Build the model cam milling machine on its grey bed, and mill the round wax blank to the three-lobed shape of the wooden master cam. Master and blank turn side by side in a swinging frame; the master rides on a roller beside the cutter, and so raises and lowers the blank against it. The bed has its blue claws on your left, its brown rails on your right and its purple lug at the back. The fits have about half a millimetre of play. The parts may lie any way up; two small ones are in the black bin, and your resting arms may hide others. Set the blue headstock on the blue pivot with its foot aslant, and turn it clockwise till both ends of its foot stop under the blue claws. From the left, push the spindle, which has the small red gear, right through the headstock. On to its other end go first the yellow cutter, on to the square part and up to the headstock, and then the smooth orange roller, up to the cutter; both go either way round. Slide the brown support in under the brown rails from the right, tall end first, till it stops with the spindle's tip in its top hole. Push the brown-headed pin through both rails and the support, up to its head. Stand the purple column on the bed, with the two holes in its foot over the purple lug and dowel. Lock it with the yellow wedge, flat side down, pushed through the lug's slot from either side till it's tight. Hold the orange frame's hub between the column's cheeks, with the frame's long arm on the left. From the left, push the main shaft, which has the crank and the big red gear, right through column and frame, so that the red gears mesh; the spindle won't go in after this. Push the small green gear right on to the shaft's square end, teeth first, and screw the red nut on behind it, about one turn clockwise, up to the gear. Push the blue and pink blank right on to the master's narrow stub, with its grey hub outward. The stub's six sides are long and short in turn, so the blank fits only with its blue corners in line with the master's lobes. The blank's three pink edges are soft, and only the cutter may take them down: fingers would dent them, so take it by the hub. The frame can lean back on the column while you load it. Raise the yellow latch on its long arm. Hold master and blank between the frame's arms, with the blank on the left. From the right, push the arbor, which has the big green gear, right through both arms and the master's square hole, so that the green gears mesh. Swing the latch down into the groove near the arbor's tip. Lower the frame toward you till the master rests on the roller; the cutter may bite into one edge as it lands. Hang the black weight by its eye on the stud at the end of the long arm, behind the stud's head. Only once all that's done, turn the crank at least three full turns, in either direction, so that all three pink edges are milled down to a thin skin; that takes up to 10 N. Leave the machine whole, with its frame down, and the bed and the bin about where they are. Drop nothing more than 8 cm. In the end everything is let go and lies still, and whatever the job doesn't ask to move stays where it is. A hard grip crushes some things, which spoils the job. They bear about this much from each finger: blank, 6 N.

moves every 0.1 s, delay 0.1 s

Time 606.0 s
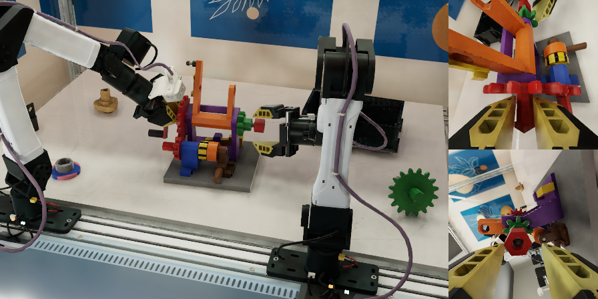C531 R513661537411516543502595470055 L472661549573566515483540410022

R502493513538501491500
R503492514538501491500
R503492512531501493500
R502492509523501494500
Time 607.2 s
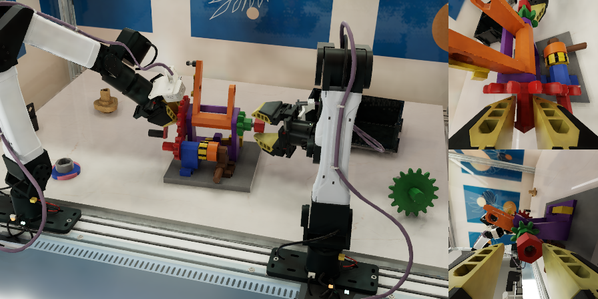C531 R513659540412505547512599511055 L472661549573566515483540410022

R501500503
R501499502
R501500502
hold
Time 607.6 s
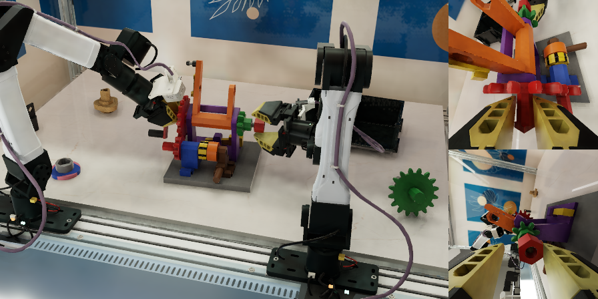C531 R513658540412504547512598513055 L472661549573566515483540410022

hold
R500500501497499499460
R499499501495498498460
R499497500496498498463
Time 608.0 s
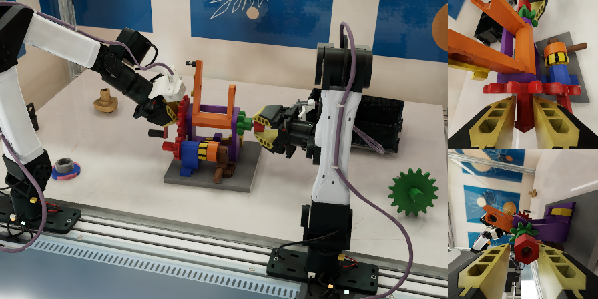C531 R513661541412507547512599508028 L472661549573567516483540410022

R499492499501498498473
R500492500502498499473
R500492500502499499473
R499492500
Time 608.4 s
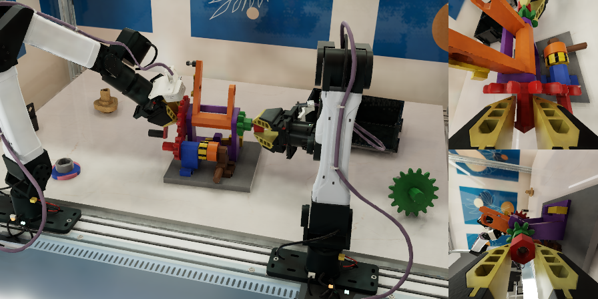C531 R513661541412508546513599507028 L472661549573567516483540410022

R499492500
R500492500503499499490
R500492500504499500490
R500492500504499500490
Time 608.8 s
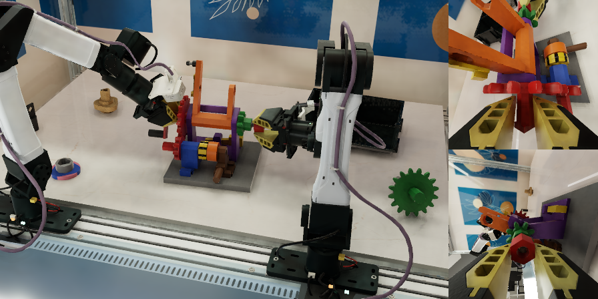C531 R513661540412510546513599505028 L472661549573566515483539410022

R499493500505499500490
R499493500505499500490
R500493500504499500490
R500492501497499501490
R499492501489499503490
R499492502481499505490
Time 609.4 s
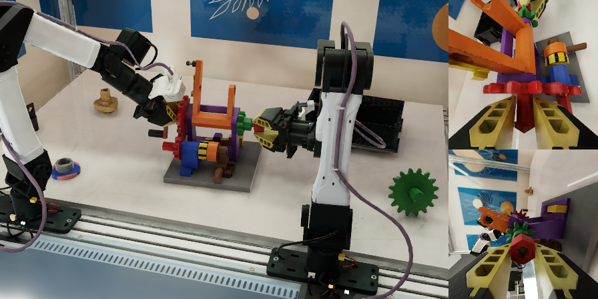C531 R513660540412511546513599501028 L472661549573566515483539410022

R499493502477499506490
R499493503475499507490
R500493503473499507490
R500493503472499507490
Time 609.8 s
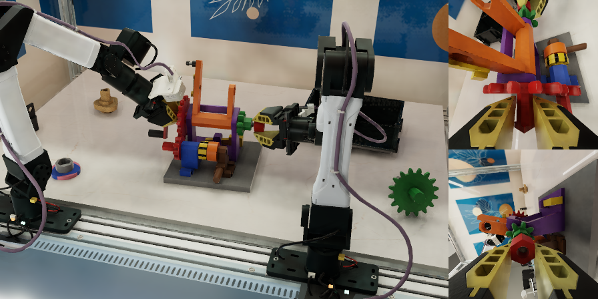C531 R513660541411516543508598481028 L472661549573566515484539409022

R500493504472499507490
R500494504473499507490
R500494505473499506490
R500494505473499506490
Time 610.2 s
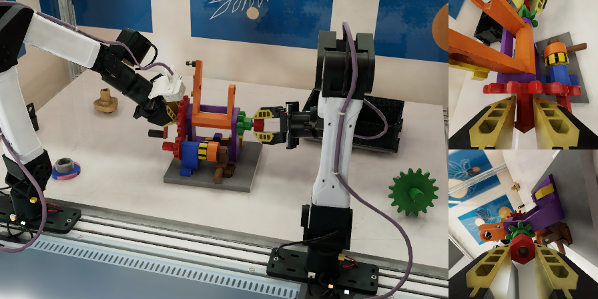C531 R513660541409522536502588452028 L472661549573566515484539409022

R500495505473499507490
R500495506474499508490
R500500500500500500490
R500500500500500500490
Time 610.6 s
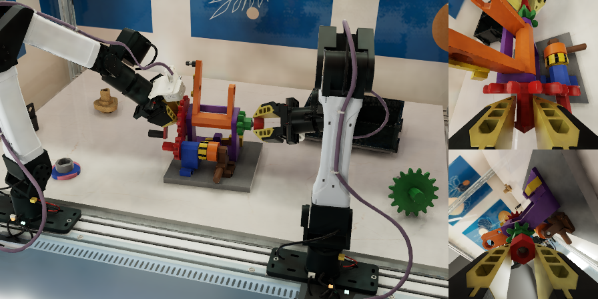C531 R513660541409527531499575434028 L472661549573567515484538409022

hold
hold
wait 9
R500500500500500500529
R500500500500500500529
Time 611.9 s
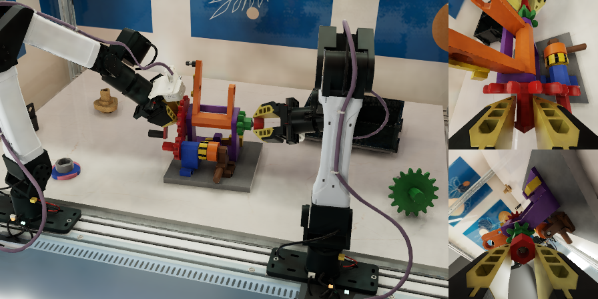C531 R513660541409526532499577436031 L472661549573567515484539409022

R500500500499500500524
R499506494494500501500
R499509492491500502500
R499509492491501502500
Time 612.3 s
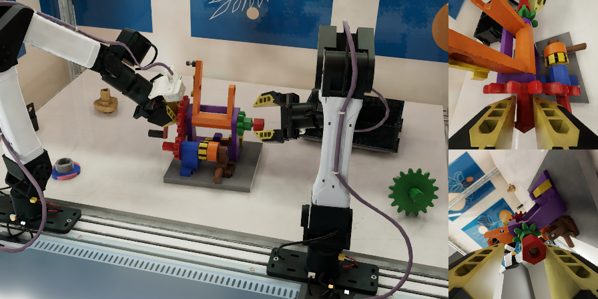C531 R513657543409525534501581442055 L472661549573566515484539409022

R498508493491501502500
R498508493492500502500
R499508494493500502500
R500507494494501501500
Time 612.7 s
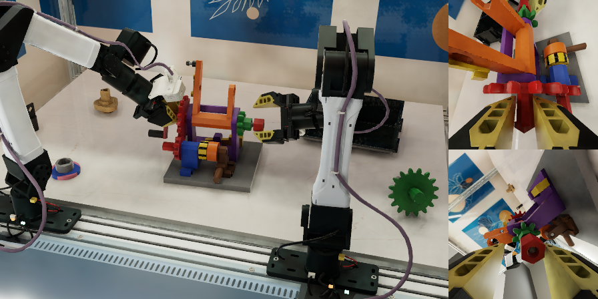C531 R513658542409526533500579439055 L472661549573566515483539409022

R499506496496500501500
R499505497
hold
hold
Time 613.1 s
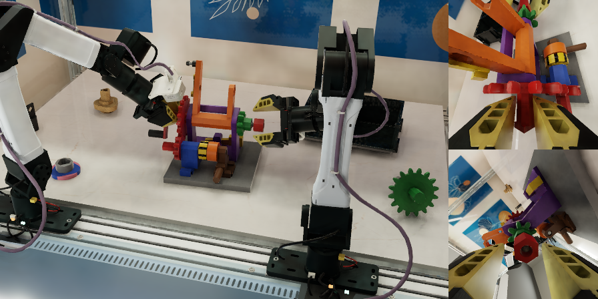C531 R513659541409526532500577436055 L472661549573566515483539409022

hold
R500502500506499500500
R500503499512499500500
R500502499520499498500
R500497501527499497500
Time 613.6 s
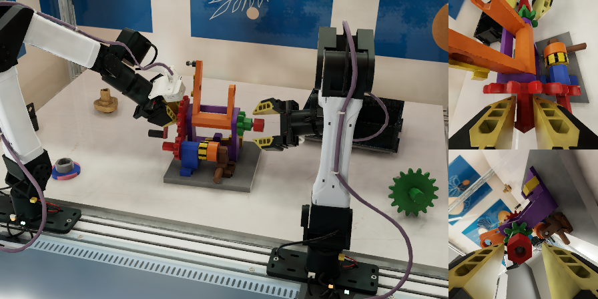C531 R513661539409526533500578438055 L472661549573566515483539409022

R501491505532499495500
R501488504534499494500
R501489505534500493500
R501490506535501491500
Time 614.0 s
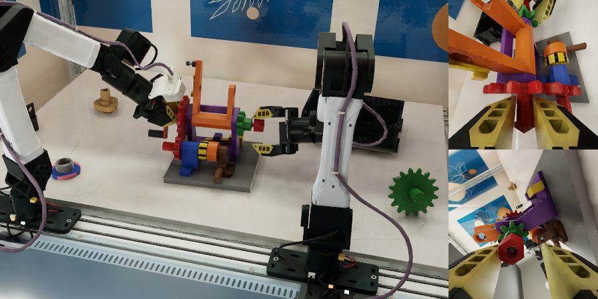C531 R513663539410520538503591459055 L472661549573566515483539409022

R501488506536501491500
R501487508537501491500
R503485511538501491500
R504486512538501492500
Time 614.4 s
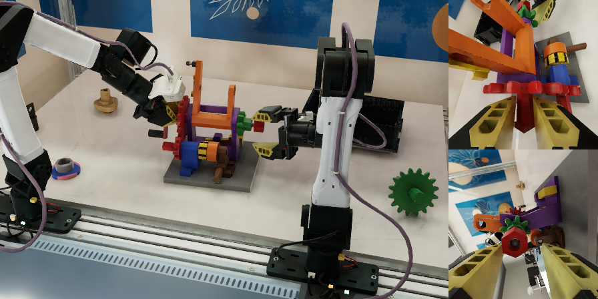C531 R512661538410514542508598484055 L472661549573566515483539410022

R503489511529501493500
R502490508522501495500
R502490507516501496500
R502493506512501497500
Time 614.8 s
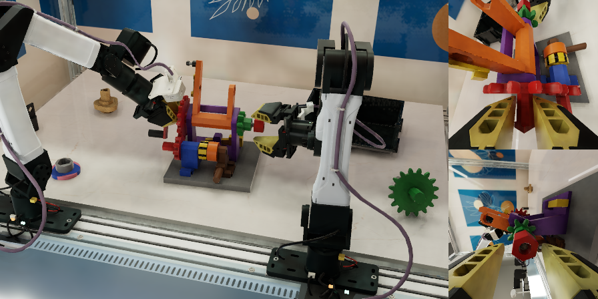C531 R513660539411510544511599500055 L472661549573566515483539410022

R501497504509501497500
R501498504507501497500
R501499504506501498500
R501499503504501498500
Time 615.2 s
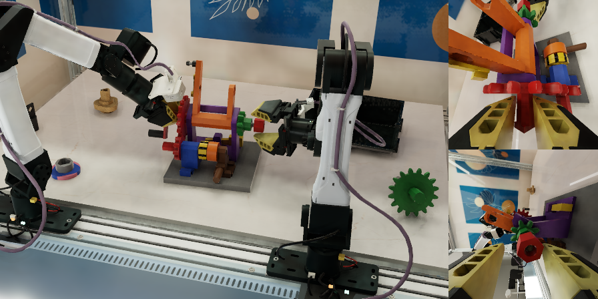C531 R513658540411508545512599507055 L472661549573566515483539410022

R501499503
R501499502
R501499503
R501499502
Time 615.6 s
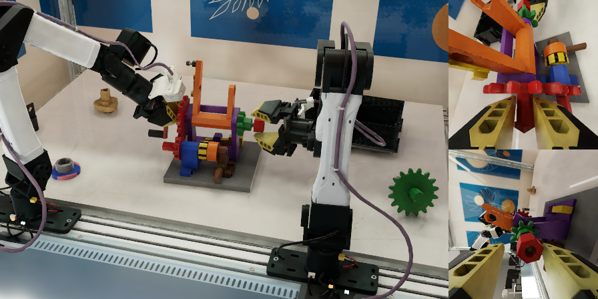C531 R513659540411508545513599509055 L472661549573566515483539410022

R501499502
R501499502
R501499502
R501499501
R500498501
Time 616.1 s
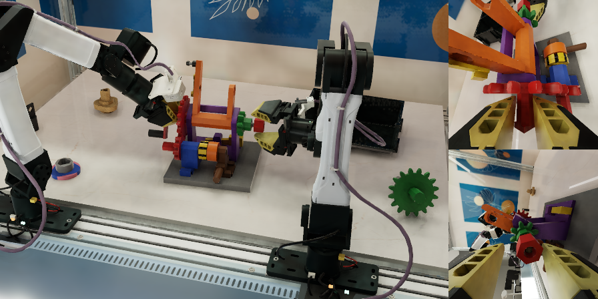C531 R513659540411508545514599509055 L472661549573566515483539410022

hold
R500498501
R501498501
R500497501
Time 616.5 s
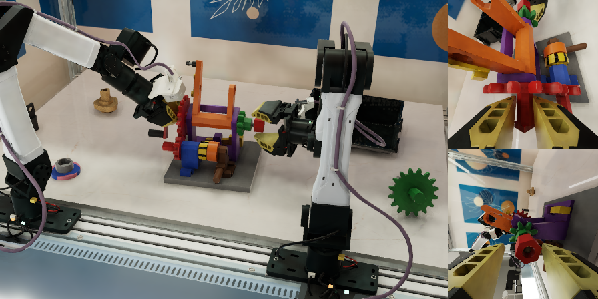C531 R513659540411509546514599508055 L472661549573566515483539410022

R500497501
R500497501
R500497500
R500498500
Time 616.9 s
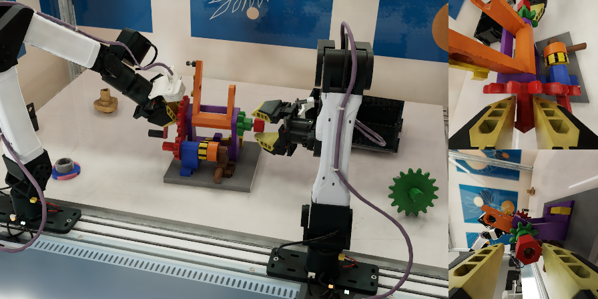C531 R513659541411509546514599508055 L472661549573566515483539410022

hold
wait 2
R499500500504500499460
R499501500507501498460
R499498499509500498462
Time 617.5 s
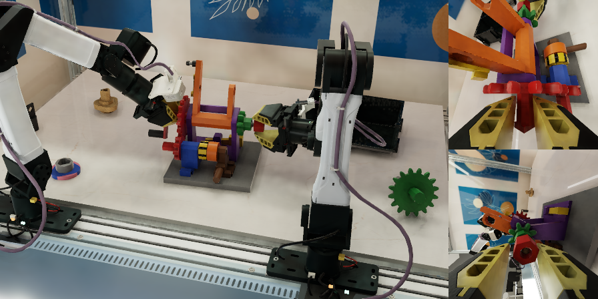C531 R513660541412510547514599505031 L472661549573566515484539409022

R499494499511499498470
R499494499511499498470
R499494499511499498470
R499494499511499498490
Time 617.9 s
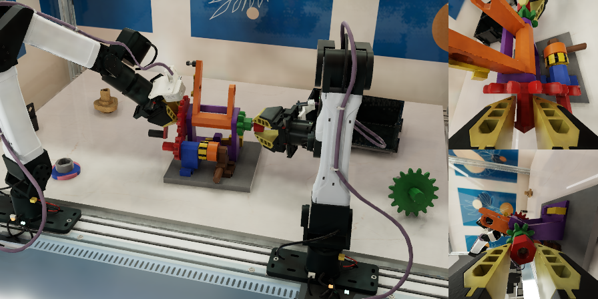C531 R513660541413510548514599505031 L472661549573566515484539409022

R499494499510499498490
R499494499510498499490
R499494499509498499490
R499494499508498499490
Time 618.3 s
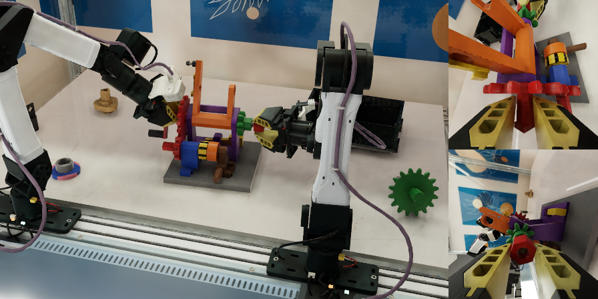C531 R513660541413509548515599508031 L472661549573566515484539409022

R499494499506498499490
R498494499497498501490
R498493499489498503490
R498493500481498505490
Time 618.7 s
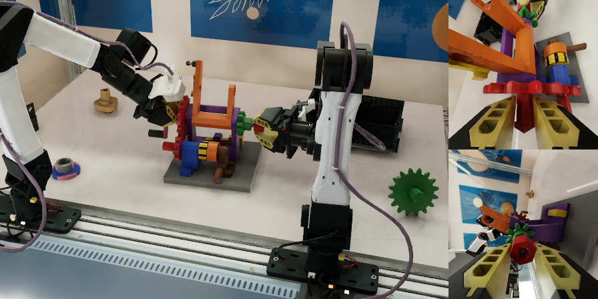C531 R513660541413509548515598510031 L472661549573566515484539409022

R498493500474498506490
R498493501470498507490
R498493501467499508490
R498493501466499508490
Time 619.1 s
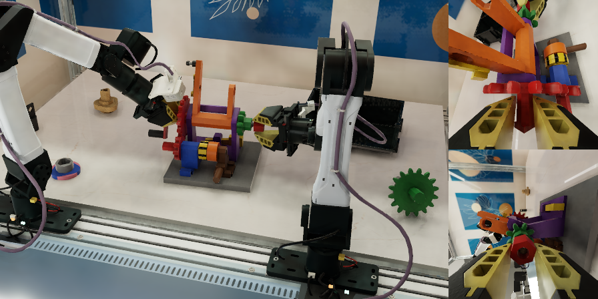C531 R513660541412515544511599490031 L472661549573566515484539409022

R499493502466500508490
R499493502465501508490
R500500500500500500490
R500500500500500500490
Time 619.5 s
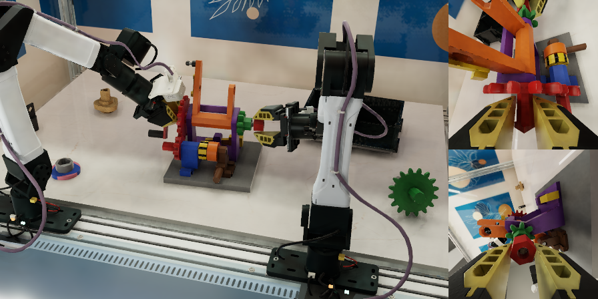C531 R513660541410518539506595470031 L472661549573567515484538409022

hold
hold
hold
hold
R500500500499500500490
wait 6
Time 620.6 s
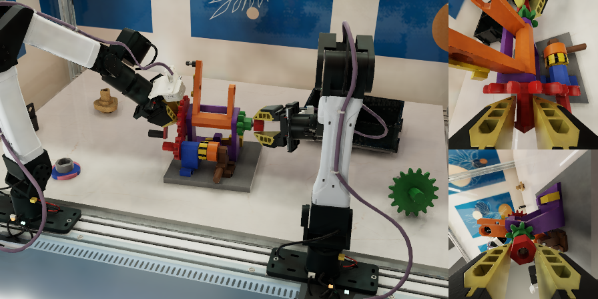C531 R513660541410517540507596474031 L472661549573566515484539409022

R500500500500500500526
R500500500500500500526
R500500500500500500522
R499504497
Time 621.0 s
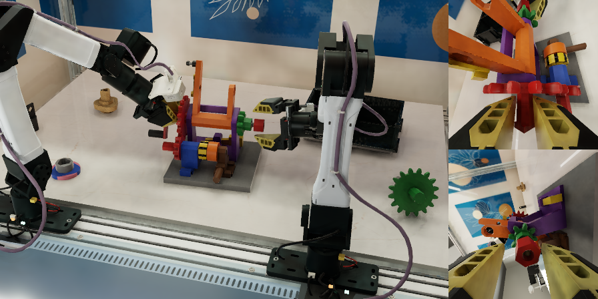C531 R513659542410517540508597476055 L472661549573566515484539409022

R499505495497500501500
R499505496497500501500
R499505496497500501500
R499505496497500501500
R499505496497500501500
R499504497
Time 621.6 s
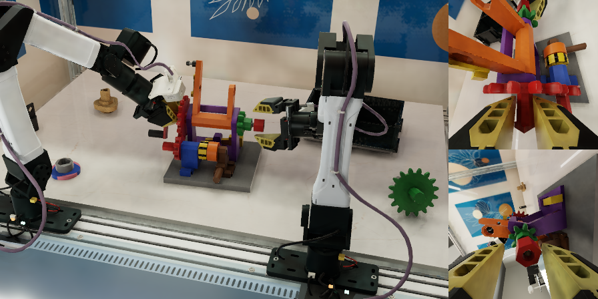C531 R513659542410517540508597476055 L472661549573566515484539409022

R500502498
hold
hold
hold
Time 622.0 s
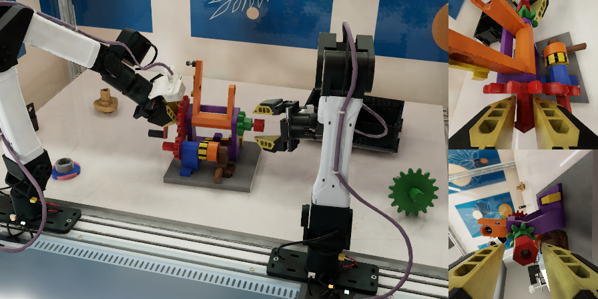C531 R513660541410517540507596474055 L472661549573566515484539409022

R500499500504501499500
R500498500508502498500
R500496501512503497500
R501493504515503496500
R501492506520503494500
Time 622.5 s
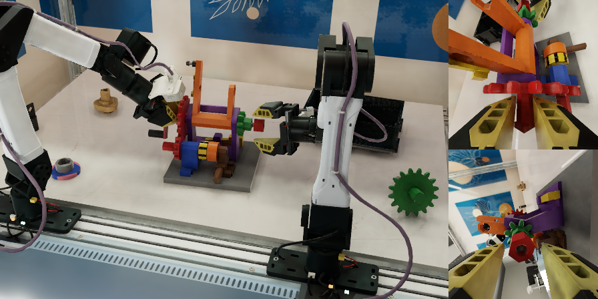C531 R513660540410516541507597479055 L472661549573566515484539409022

R501494506525503493500
R501496506528504493500
R501498507530504492500
R502498508523504493500
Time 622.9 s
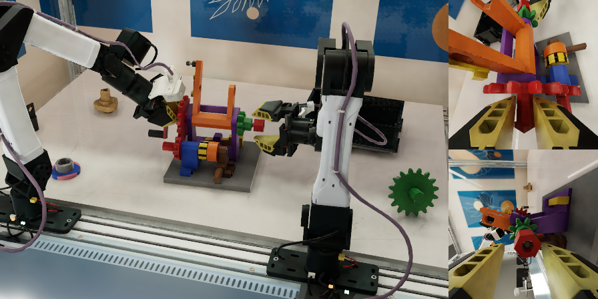C531 R513660538410510543511599500055 L472661549573566515484539409022

R502496510517504494500
R502496510512504496500
R502499509508504497500
R502502508505504497500
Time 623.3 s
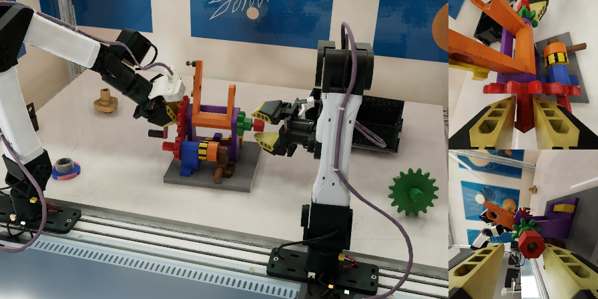C531 R513658539411506544513598513055 L472661549573566515484539409022

R502503507503504498500
R502503507502504498500
R502503505501503499500
R501501504
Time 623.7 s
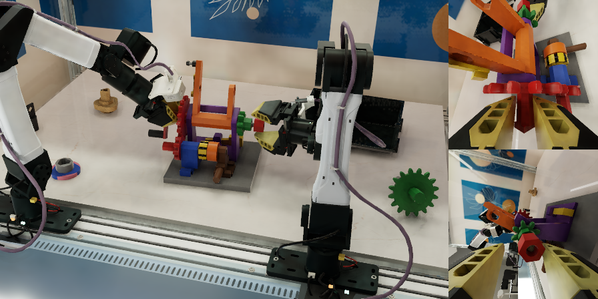C531 R513658540411506546515598515055 L472661549573566515484539409022

R501500502
hold
hold
hold
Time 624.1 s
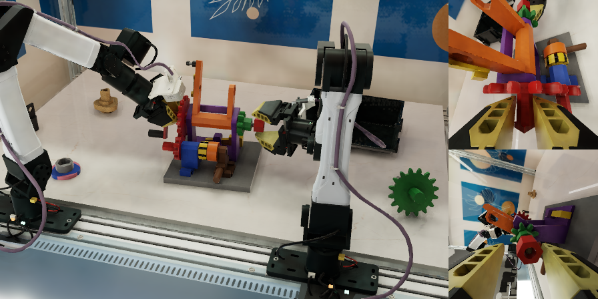C531 R513659541412507547516598515055 L472661549573566515484539409022

R500500500504501498460
R499500500509503497460
R499497499510501497463
R498493499509500498469
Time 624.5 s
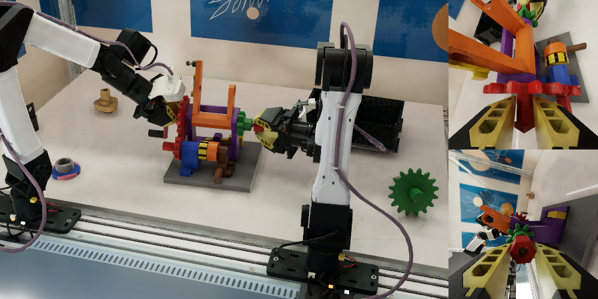C531 R514660541414507550518597516032 L472661549573566515483539410022

R498493499507499499469
R498493499506499499469
R498493499505499499490
R498493499504499499490
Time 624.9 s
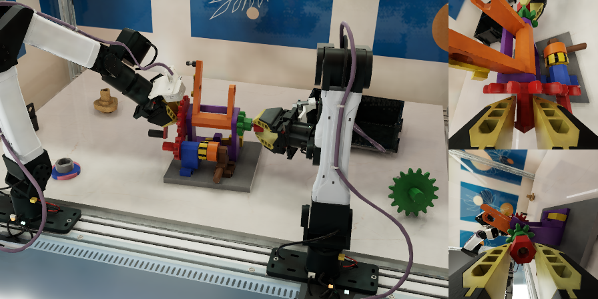C531 R514660541414507551518597518032 L472661549573566515483539410022

R498493499504499499490
R498493499504499499490
R498493499504499499490
R498493499504499499490
R498494499503499500490
R498494499503499500490
R498494499503499500490
R498494499503499500490
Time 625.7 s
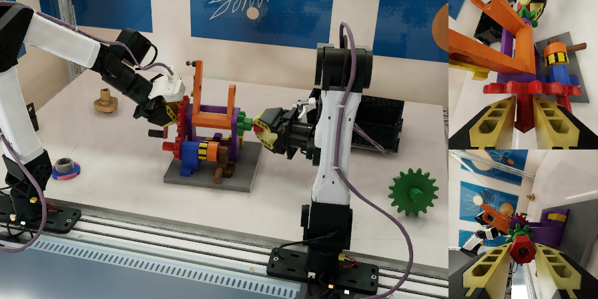C531 R514660541414507551519596519032 L472661549573566515483539410022

R499494499
R498494499495498502490
R498494500487498503490
R499494500479498505490
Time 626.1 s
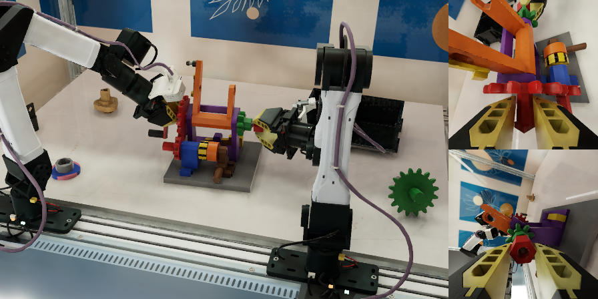C531 R514660541415508552519597516032 L472661549573566515483539410022

R498494501474497507490
R498494501472497508490
R498493502471497508490
R500500500500500500490
